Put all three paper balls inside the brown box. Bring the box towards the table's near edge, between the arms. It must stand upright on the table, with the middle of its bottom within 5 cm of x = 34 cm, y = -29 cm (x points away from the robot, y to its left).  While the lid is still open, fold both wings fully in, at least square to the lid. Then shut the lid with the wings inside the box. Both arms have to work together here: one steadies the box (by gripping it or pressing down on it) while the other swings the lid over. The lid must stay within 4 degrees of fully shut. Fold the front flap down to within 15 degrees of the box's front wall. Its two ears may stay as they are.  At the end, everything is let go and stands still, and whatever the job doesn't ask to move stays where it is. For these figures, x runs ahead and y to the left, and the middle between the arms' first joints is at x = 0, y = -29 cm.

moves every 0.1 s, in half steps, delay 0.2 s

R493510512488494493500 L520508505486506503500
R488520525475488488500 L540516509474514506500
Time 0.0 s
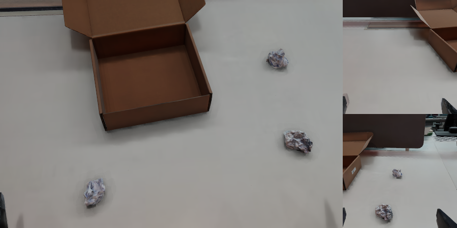C558 R573613299480507598598504520088 L432618292499518598600499502088

R484512531473482484500 L545512511469514508500
R482506531477480484500 L541512513469514508500
R482510531477480484500 L539514513467514508500
R482512529475482484500 L541514511467514508500
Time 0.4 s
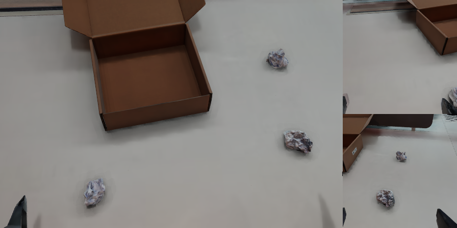C558 R571619304473530592596501528088 L442622293509538592599502489088

R484514529473482482500 L545516509467514508500
R484520527469480482500 L544516509465514508500
R482522525469480484500 L541516511465514508500
R480522525469480484500 L544516509465514508500
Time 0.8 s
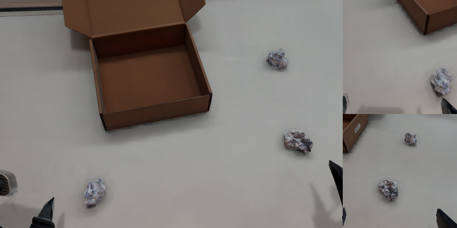C558 R569623310469550581593498537088 L450626295515559579598504478088

R482524525469480484500 L540516505470514506500
R484524525469480484500 L534514504474510504500
R485522521471482486500 L530512504478510505500
R487520515475484488500 L526508504480508503500
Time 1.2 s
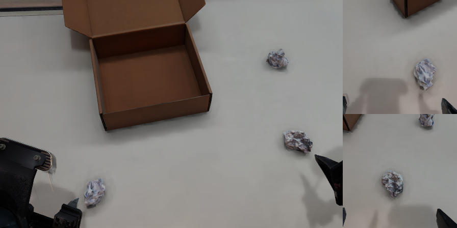C558 R566627315466569564587498549088 L457629297518575564595503469088

R491516511479488489500 L522506501484508503500
R496508504486492493500 L512504499490504501500
R498506504490494493500 L510502499492502501500
R496508506488494495500 L510502501492502501500
